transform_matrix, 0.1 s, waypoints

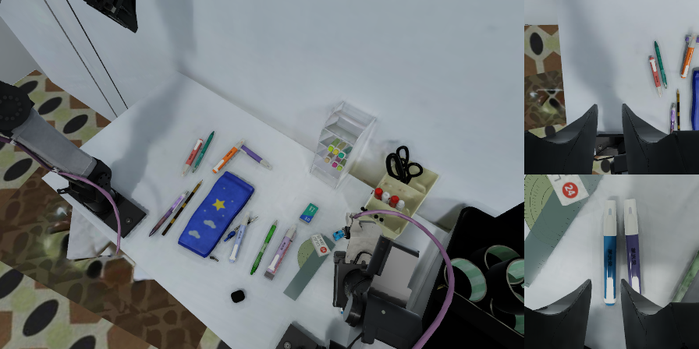R 155 -258 54, 42 28 -86, 54 -84 0, 28. L 273 353 328, 53 1 -85, 0 -100 -1, 23. Camera -36 -187 717, 40 28 -87, 58 -82 0
right matrix: 0.726 0.545 0.419 0.155 0.470 -0.838 0.276 -0.258 0.502 -0.003 -0.865 0.054; gripper: 0.028
left matrix: 0.850 -0.004 0.527 0.273 -0.008 -1.000 0.005 0.353 0.527 -0.008 -0.850 0.328; gripper: 0.023

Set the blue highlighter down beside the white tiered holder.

right matrix: 0.732 0.545 0.409 0.150 0.472 -0.838 0.273 -0.262 0.492 -0.007 -0.870 0.040; gripper: 0.024
left matrix: 0.850 -0.002 0.527 0.273 -0.010 -1.000 0.011 0.353 0.527 -0.015 -0.850 0.328; gripper: 0.022
